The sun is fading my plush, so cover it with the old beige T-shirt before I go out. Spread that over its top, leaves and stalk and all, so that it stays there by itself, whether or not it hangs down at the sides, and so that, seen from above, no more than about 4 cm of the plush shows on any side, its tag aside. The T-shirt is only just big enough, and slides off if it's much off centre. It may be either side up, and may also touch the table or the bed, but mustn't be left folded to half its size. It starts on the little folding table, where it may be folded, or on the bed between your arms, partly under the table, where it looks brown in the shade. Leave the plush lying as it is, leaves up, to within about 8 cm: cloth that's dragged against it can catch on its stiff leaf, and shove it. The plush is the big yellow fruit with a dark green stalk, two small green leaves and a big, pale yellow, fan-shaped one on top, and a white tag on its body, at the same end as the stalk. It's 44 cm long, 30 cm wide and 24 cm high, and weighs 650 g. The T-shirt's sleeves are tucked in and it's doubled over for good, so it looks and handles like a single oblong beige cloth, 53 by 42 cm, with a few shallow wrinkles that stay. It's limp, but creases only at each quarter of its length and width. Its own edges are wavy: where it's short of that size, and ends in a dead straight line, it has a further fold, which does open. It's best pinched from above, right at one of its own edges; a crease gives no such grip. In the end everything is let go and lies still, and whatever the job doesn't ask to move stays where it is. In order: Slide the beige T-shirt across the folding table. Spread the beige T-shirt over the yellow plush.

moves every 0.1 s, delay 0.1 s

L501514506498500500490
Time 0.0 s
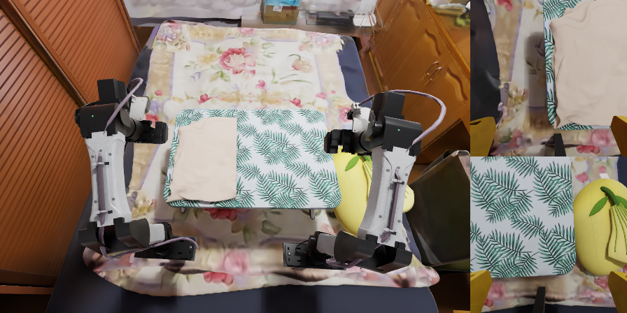C560 R582657349504589546600499494094 L432656358501589546600502495094

L503527512497500500490
L503537517496499500495
L503528513496499500500
L502529513496498500489
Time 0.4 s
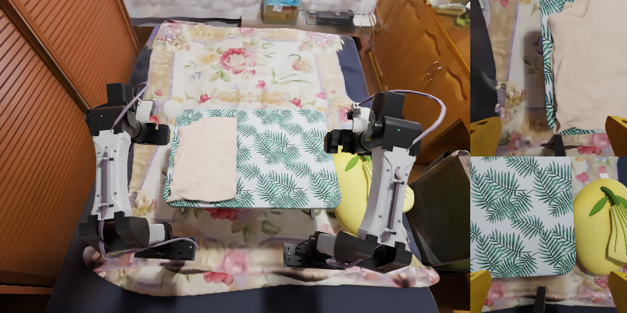C560 R582657349504589546600499494094 L433664361502591542600501494085

L503530516497498500489
L504537518496497500495
L503530513496497500500
L502530513496497500489
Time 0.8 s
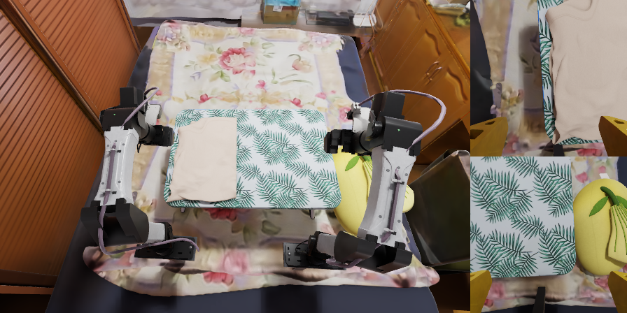C560 R582657349504589546600499494094 L434677366502593537600501494074

L502531516497497501489
L503538518495498501495
L502530512495498500500
L502530512496497500489
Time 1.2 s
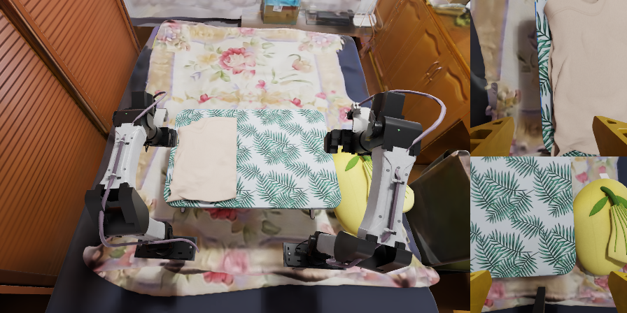C560 R582657349504589546600499494094 L435686371501594534600501494064

L503531516498497501489
L503537517496498501495
L502531511495498500500
L502526510496498500490
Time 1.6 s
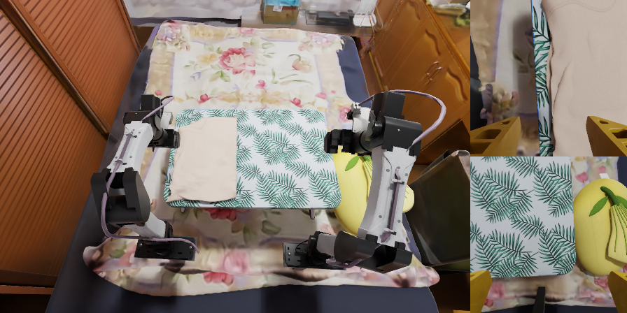C560 R582657349504589546600499494094 L436698376501596529600501495053

L502520511498498501490
L503520511498498501495
L502519508
L501516507
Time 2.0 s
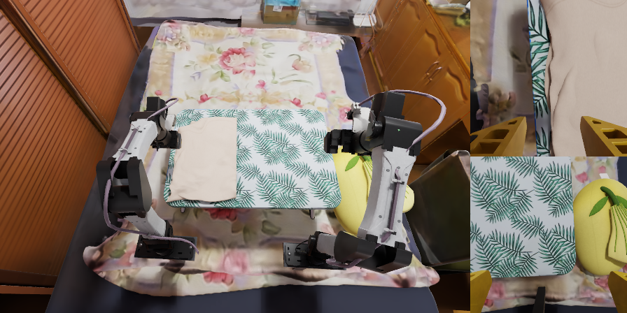C560 R582657349504589546600499494094 L437703379500596527600501495043

L501513506499498500500
L501511506
L501511506
L502510506499499501500
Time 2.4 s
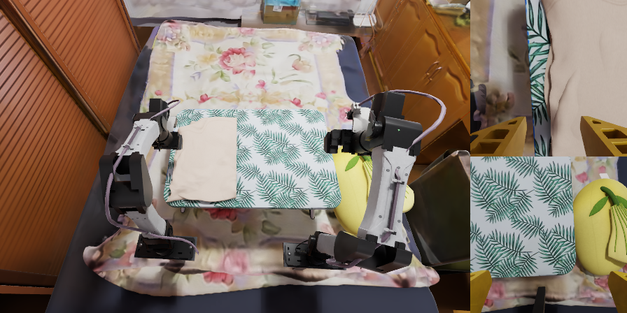C560 R582657349504589546600499494094 L437708380500597526600501496043

L502510505
L501508505
L500504505
L500502505
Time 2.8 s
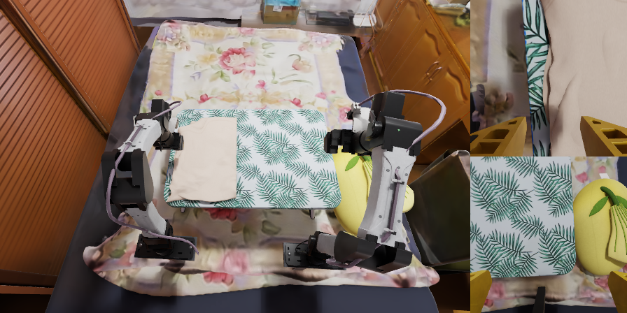C560 R582657349504589546600499494094 L438710380500597524600501496043

L500501504
L500501504
L500501503
L500501502
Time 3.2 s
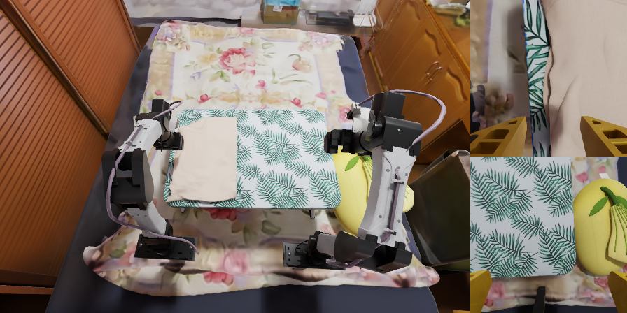C560 R582657349504589546600499494094 L438710381500597524600501496043

hold
hold
hold
L501502502
L501505503
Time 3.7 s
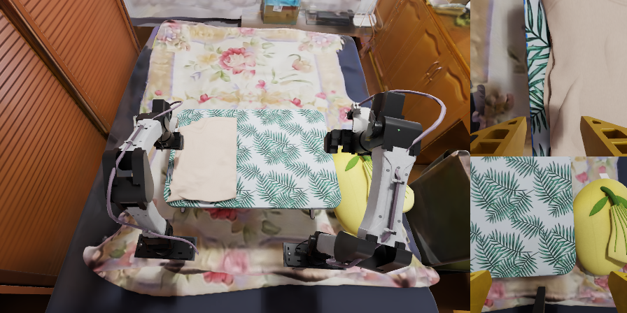C560 R582657349504589546600499494094 L438711382499597525600502497043

L500506502
L500508501
L500509500
L500509499
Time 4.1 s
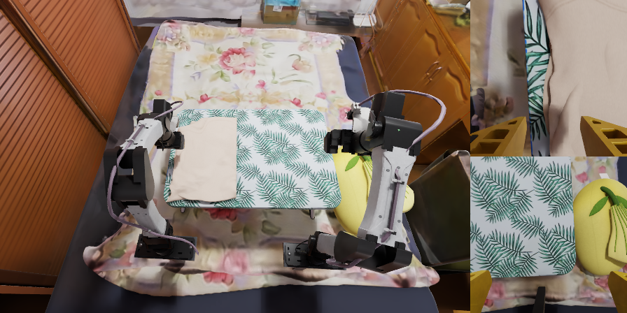C560 R582657349504589546600499494094 L438712383499597526600502497043

L500510498
L500511499
L500510498
L500511497
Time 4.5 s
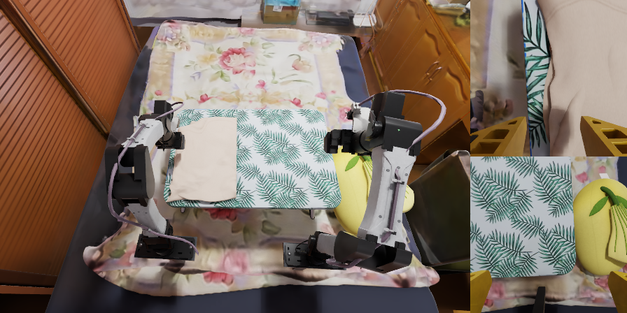C560 R582657349504589546600499494094 L438714384499597526600502497043

L500511498
L500510498
L500511498
L500511498
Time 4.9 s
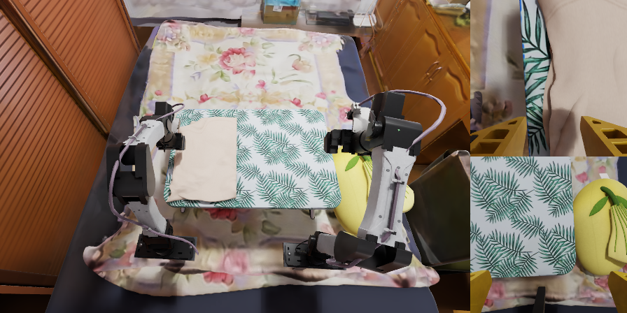C560 R582657349504589546600499494094 L438717385499597526600502497043

L500510498
L501511498498500499495
L501511499498500499495
L501510498
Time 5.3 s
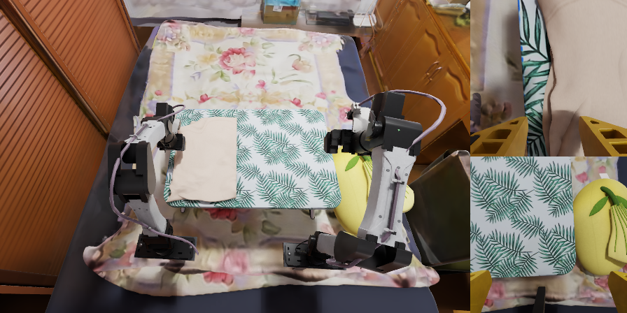C560 R582657349504589546600499494094 L438719386499597526600502497039

L501510498
L501510499
L501510498
L501510496
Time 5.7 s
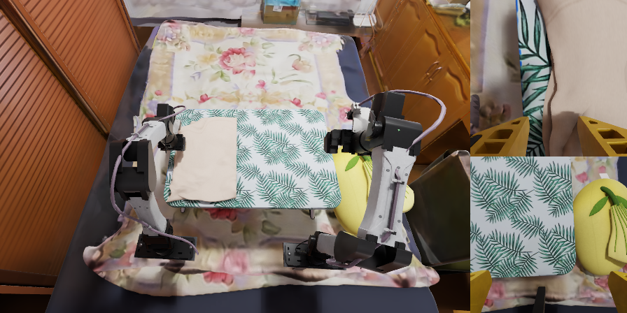C560 R582657349504589546600499494094 L438721387499597526600502497039

L501509497
L501509497
L501510497
L501510496
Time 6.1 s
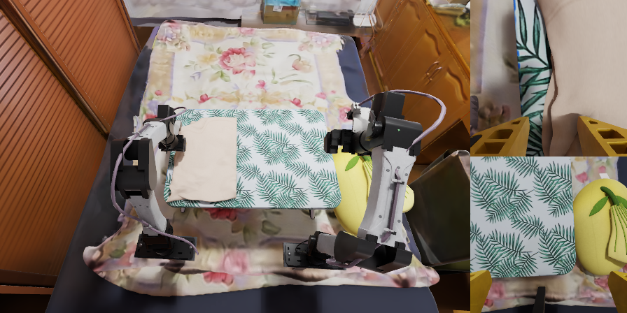C560 R582657349504589546600499494094 L438723387499597526600502497039

L501509496
L501509496
L501510496
L501512496
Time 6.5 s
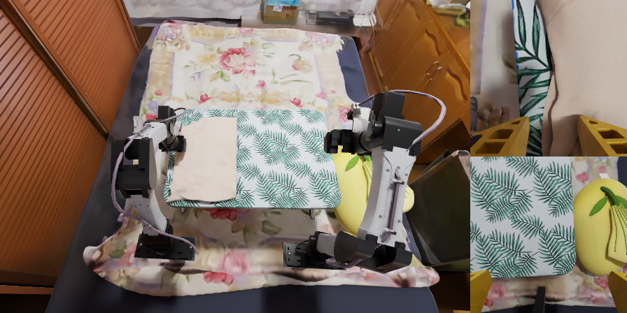C560 R582657349504589546600499494094 L438724387499597526600502497039

L501513496
L500500500500500500500
L500500500
hold
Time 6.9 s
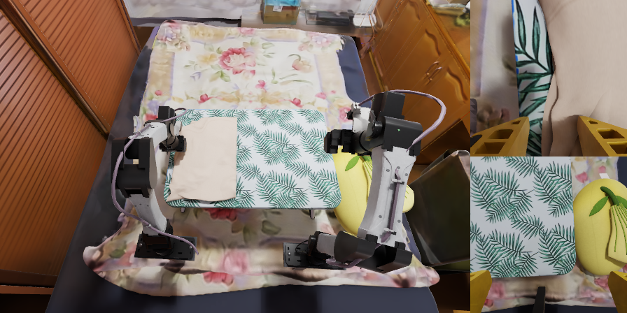C560 R582657349504589546600499494094 L438725388499596527600502497039

hold
L500500500500500500462
L500500500500500500462
L498501499499500500486
L500502497499501499492
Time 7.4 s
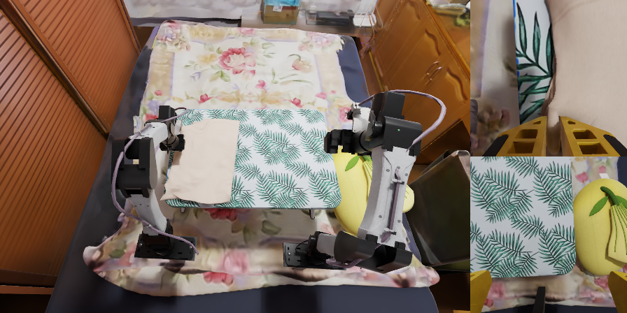C560 R582657349504589546600499494094 L438724389498596528600502498009

L500502498499501499492
L501502498499501499492
L501502498
L500501498
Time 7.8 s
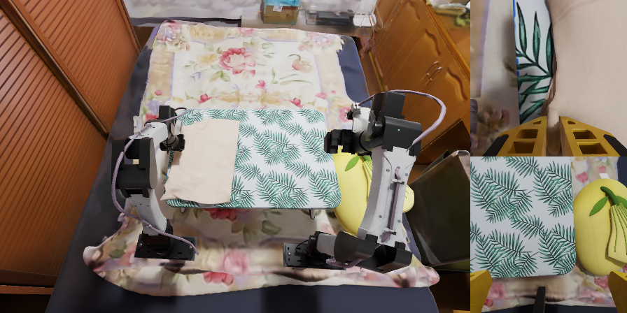C560 R582657349504589546600499494094 L438724389498596528600502498009

L500501498
L500501498
L500501498
hold
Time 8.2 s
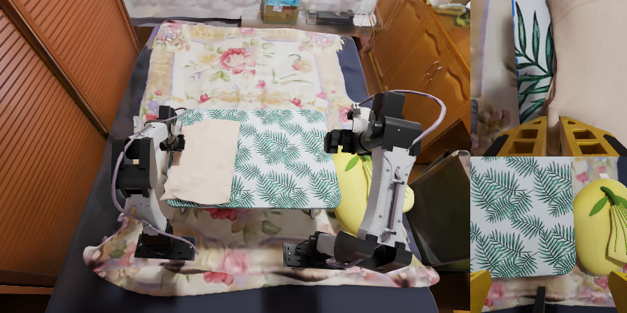C560 R582657349504589546600499494094 L438724389498596528600502497009

hold
hold
hold
hold
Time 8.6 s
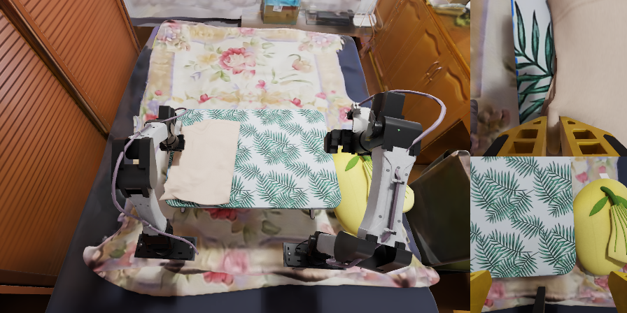C560 R582657349504589546600499494094 L438724389499596527600502497009

L510479498502500499492
L519457498505501498492
L526436501508502498492
L532419511514503497492
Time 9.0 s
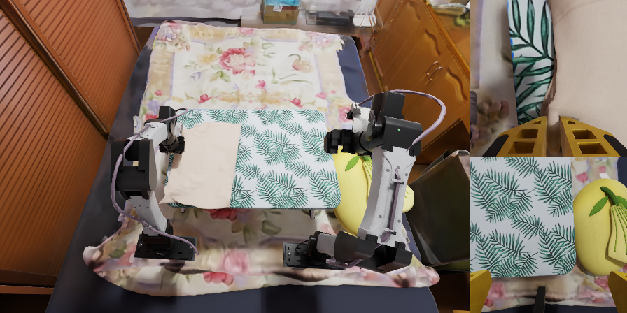C560 R582657349504589546600499494094 L440722384499598522600502496009

L524431519516502497492
L528432517515501495492
L534432512512502494492
L547426510511503492492
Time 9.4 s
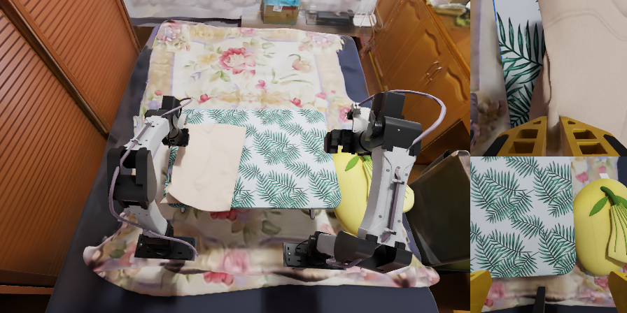C560 R582657349504589546600499494094 L447707384503597526600499492009

L538439511512502493492
L541441510512501491492
L545440506509501490492
L555433505509502488492
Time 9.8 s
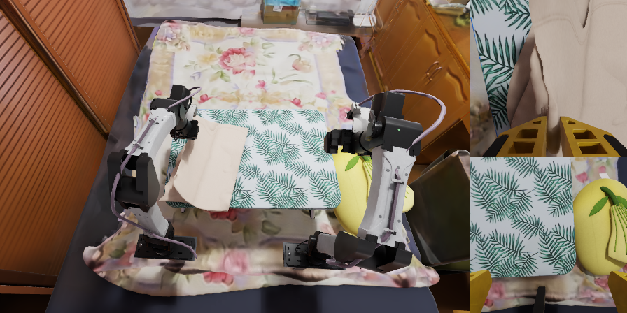C560 R582657349504589546600499494094 L461691383510596527599493486009

L556440506509502487492
L550452506507501487492
L546462504504501488492
L534471504503500491492
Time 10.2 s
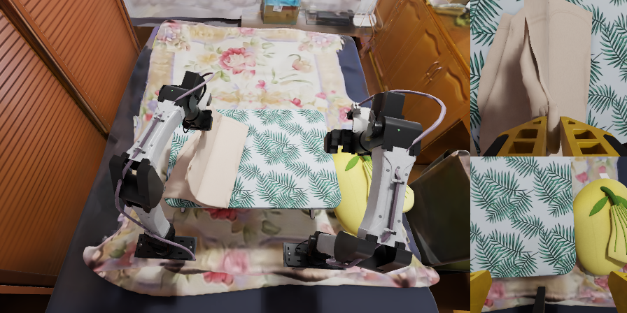C560 R582657349504589546600499494094 L475679383521593530597485480009

L536472503503501490492
L540472501503502488492
L548471500503503487492
L539474500503502489492
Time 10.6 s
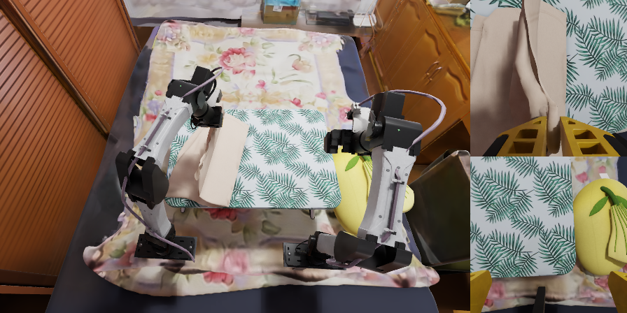C560 R582657349504589546600499494094 L487674382530592527594476477009

L539475499502503488492
L542475498501503488492
L550474496501505486492
L541477496501504488492
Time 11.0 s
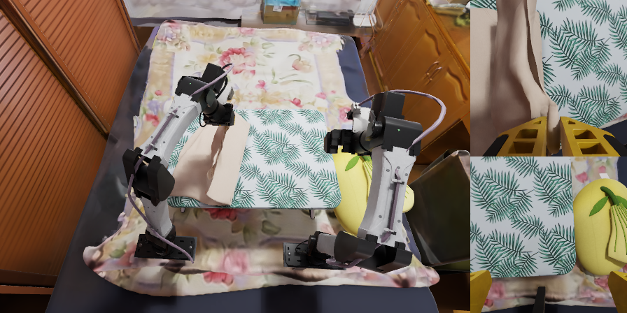C560 R582657349504589546600499494094 L496671381537590525592470473009

L540480493501505488492
L543481491501506488492
L551482488500508488492
L543482491500507489492
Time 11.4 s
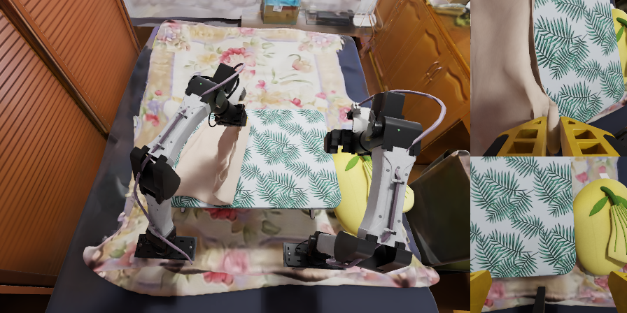C560 R582657349504589546600499494094 L507670378545587520587463468009

L542485490500508489492
L543488488500509490492
L550489484500511489492
L542488487501509490492
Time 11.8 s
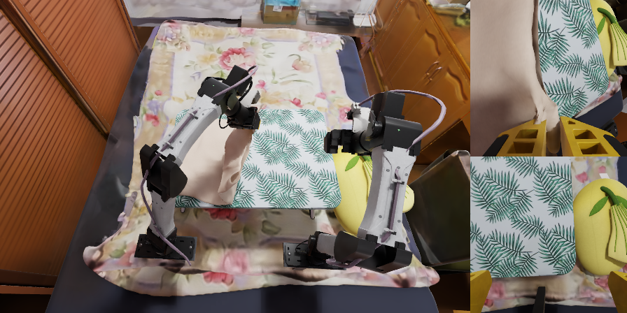C560 R582657349504589546600499494094 L518671375551585513582457462009

L540490485501510491492
L541491483501512491492
L546493479501515491492
L542499473502519493492
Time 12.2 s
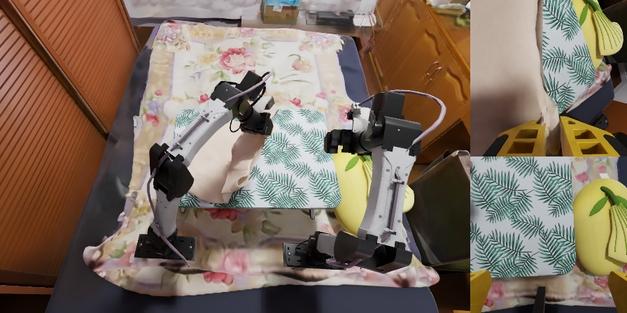C560 R582657349504589546600499494094 L529672369556583505575451455009

L536504469503521495492
L526503475504518497492
L519508473505520498492
L515513469506522500492
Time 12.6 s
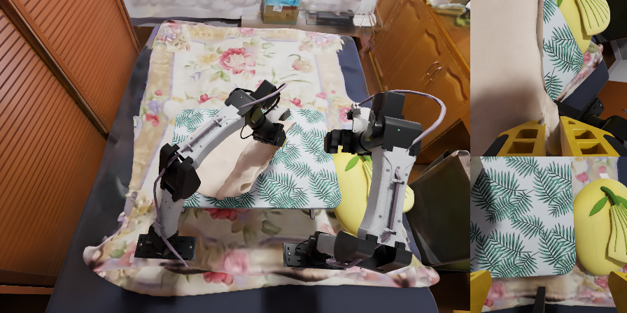C560 R582657349504589546600499494094 L538676360558581493565449443009

L512510474506519500492
L511509472508520499492
L511511469508521499492
L510507473507518498492
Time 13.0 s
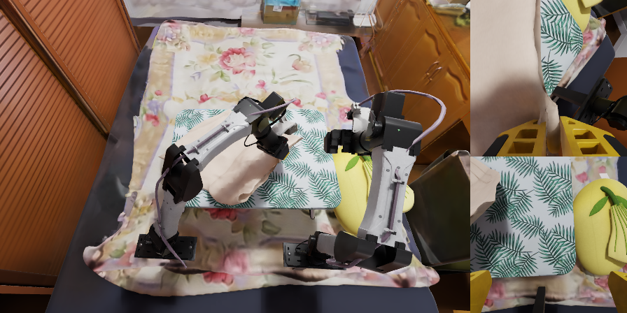C560 R582657349504589546600499494094 L540683351552584483555452432009

L507503473509519497492
L503504472511520497492
L501500476511518497492
L497496476513518496492
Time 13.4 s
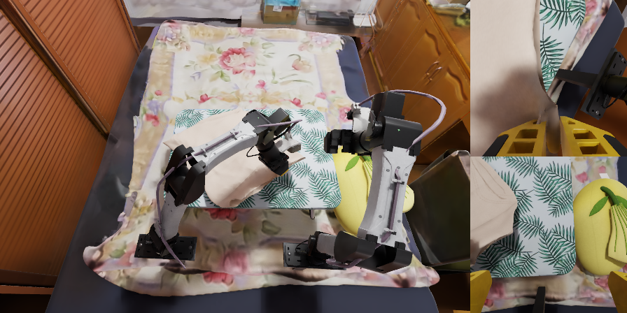C560 R582657349504589546600499494094 L539694342543586474544455422009

L492495477515519495492
L491494479514517495492
L490499479515518495492
L489503479516518496492
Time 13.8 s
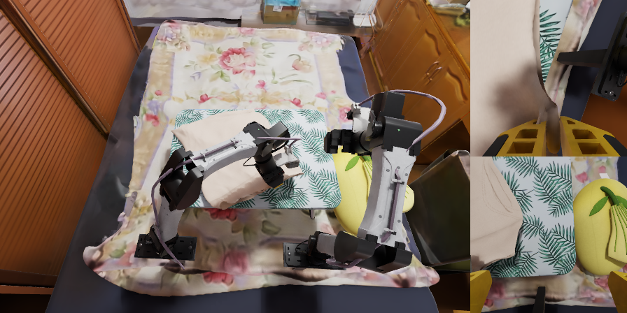C560 R582657349504589546600499494094 L535700335538589473530461413009

L489502480515517496492
L490504480515517496492
L490507481516517496492
L489508481516516497492
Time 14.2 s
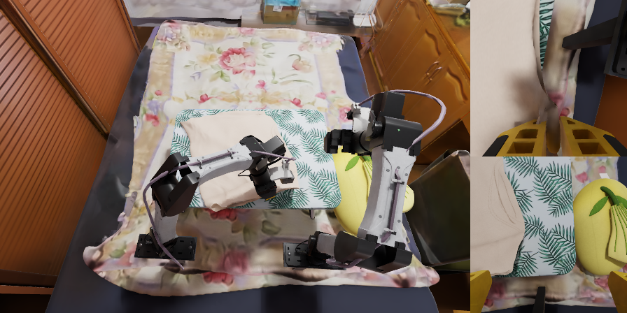C560 R582657349504589546600499494094 L529707327533591475515469406009

L489513480516515498492
L490514483515513498492
L491513485514511499492
L495508489512508499492
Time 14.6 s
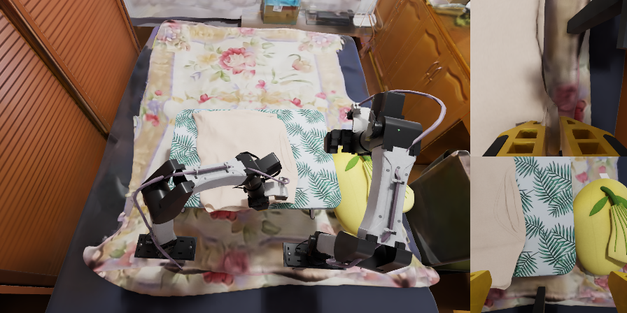C560 R582657349504589546600499494094 L523716320529594483499482402009

L497505491510507499492
L498504493509505498492
L499503493508505498492
L499502493507504498492
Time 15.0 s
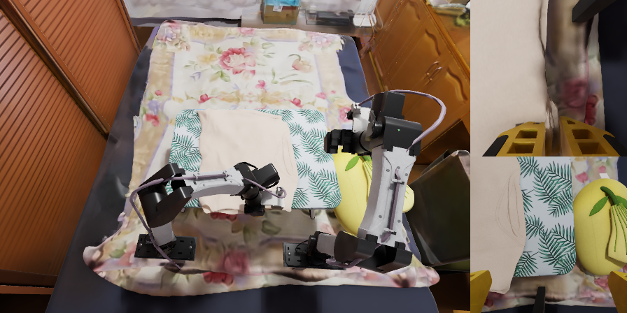C560 R582657349504589546600499494094 L521721318527596489494490401009

L500501493506503498492
L500500492504503498492
L500501492504503499492
L500502491503503499492
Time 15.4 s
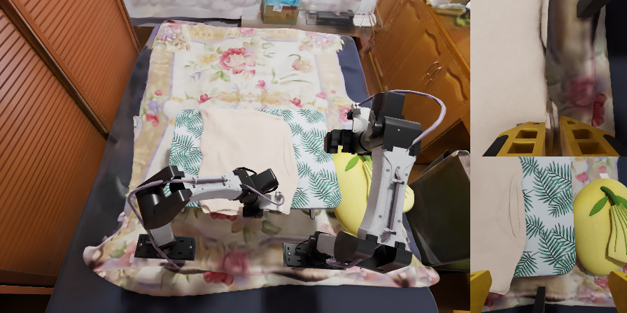C560 R582657349504589546600499494094 L520723317526596494492496400009

L500502490502503499492
L500500491501503498492
L501499491
L501498491
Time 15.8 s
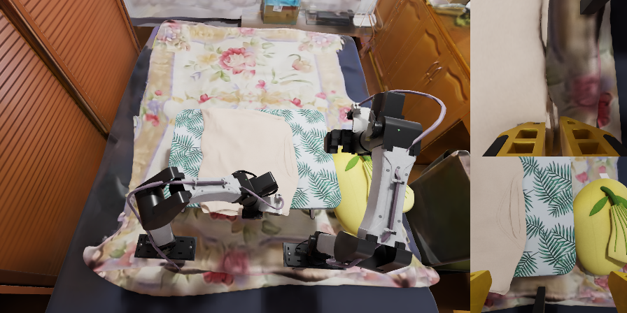C560 R582657349504589546600499494094 L520724317526596496490499400009

L502497491
L502497491
L502497492
L503497492
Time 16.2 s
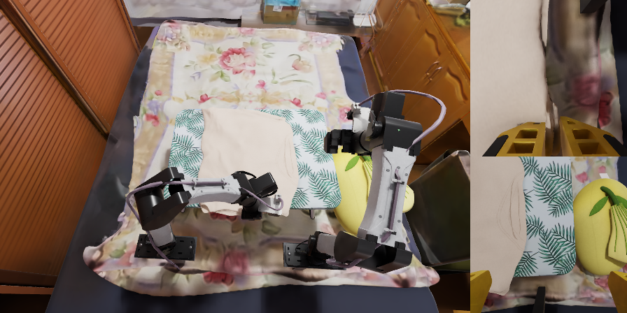C560 R582657349504589546600499494094 L519724317526596496489499401009

L503497494
L503497496
L503497497
L503497498
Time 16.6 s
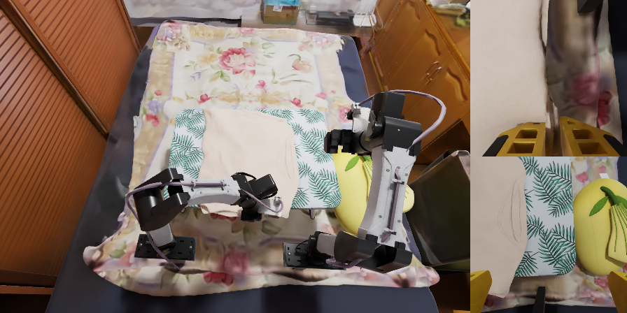C560 R582657349504589546600499494094 L519724315526596496488499401009

L503498499
L502498499
L502498500
L502499500
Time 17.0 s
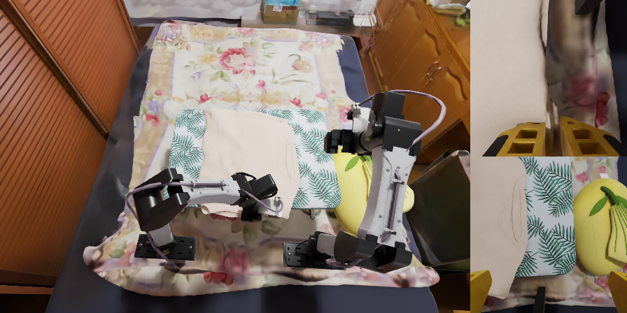C560 R582657349504589546600499494094 L520723315527596495488498401009

L501499501
hold
hold
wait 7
L500499502501499500539
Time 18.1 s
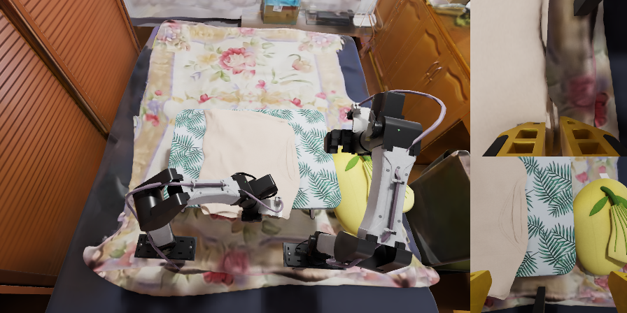C560 R582657349504589546600499494094 L520723314527596494488497401009

L500499502501499500539
L500500502501499501525
L500500503
L500500503
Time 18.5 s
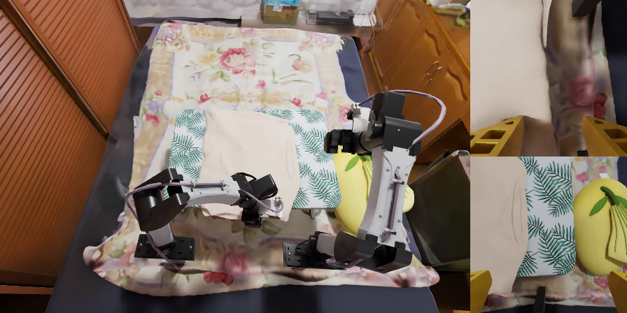C560 R582657349504589546600499494094 L520723314528596493488497401047

L500500503
L500500503
L500500503
R497508502499500500494 L495485504
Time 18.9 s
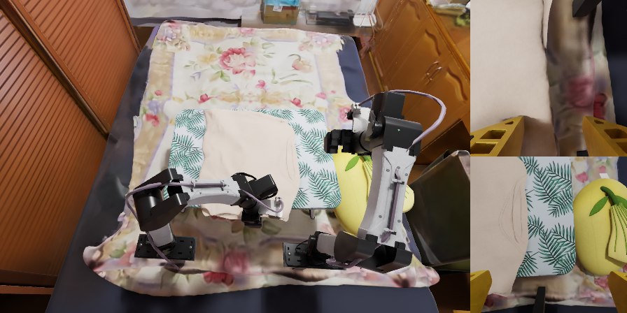C560 R582657349504589546600499494094 L520723314528596494488497401047

R494516505498499500494 L491471504
R492522506 L493457507502499498500
R490524506498499500494 L492452513504495494500
R490525506498500500494 L484457516503491495500
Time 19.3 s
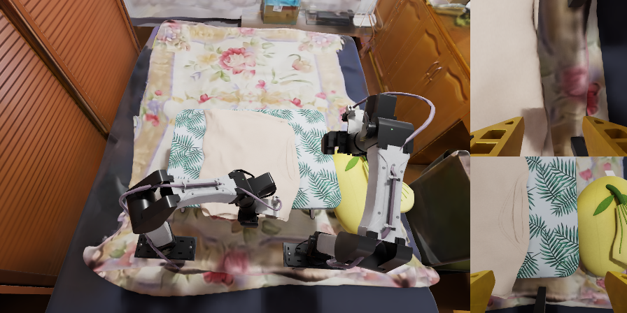C560 R580663351502590544600499496087 L515716313524597493489495401047

R491519504 L481469515502491497500
R492520504499501500494 L479471515502489498510
R491521505499500500494 L476471515502487499510
R492519504 L479472514502487499500
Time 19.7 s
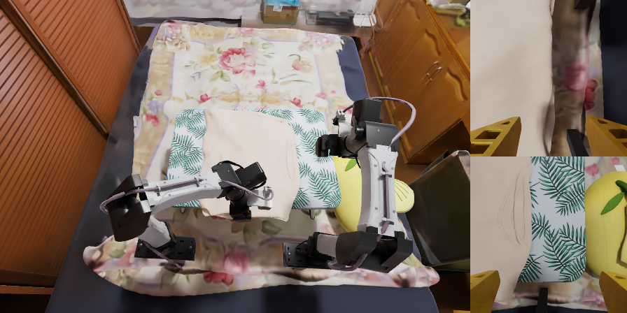C560 R578671353501591541600500497079 L508707316525597496499496400054

R491520504498500499494 L477473516503485498506
R491523505498500499494 L473475517503483499506
R491522505 L473479516502484499500
R492524505497501500493 L471480516502483499507
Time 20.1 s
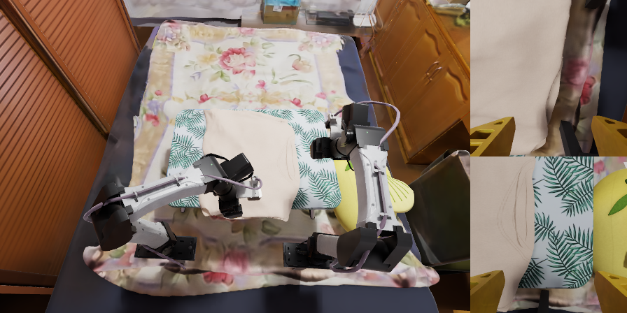C560 R575678355501592540600500498072 L499699319525597500514497401062

R491526507497500500493 L468480516502482500507
R492525506496500500500 L471481514502483500500
R491527506496500500494 L470480515502483500507
R491528507497500500494 L468479517502482500507
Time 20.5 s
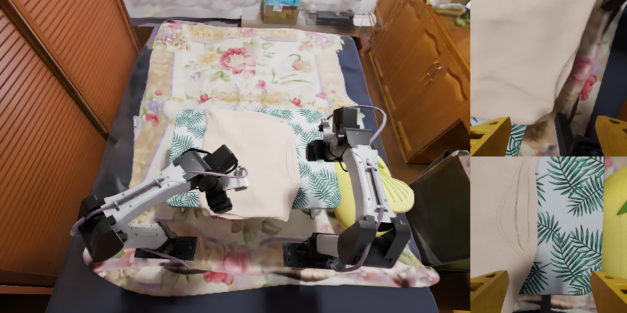C560 R572685357500592538600500499064 L488694322524597505532497405070

R491526506496500499500 L471480516503484500500
R491527505495500499494 L471478516503484500506
R491528507496500499494 L468478515503483500506
R492526505497501500500 L471480515503484500500
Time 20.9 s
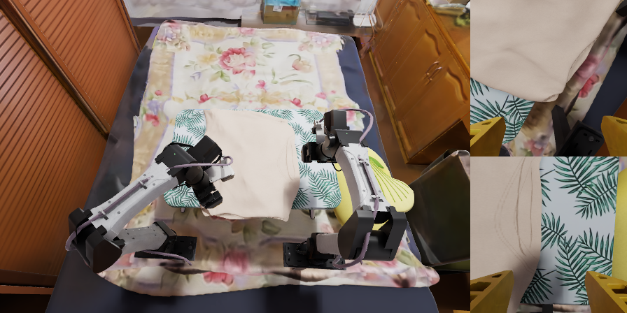C560 R569693360500593536600500500056 L478688326521597509549498413079

R492528504496500500494 L469479515503484500507
R491526505496500500494 L469480514502484500507
R491526505496500499500 L470481514503486500500
R494519502497500499500 L481486510503492500500
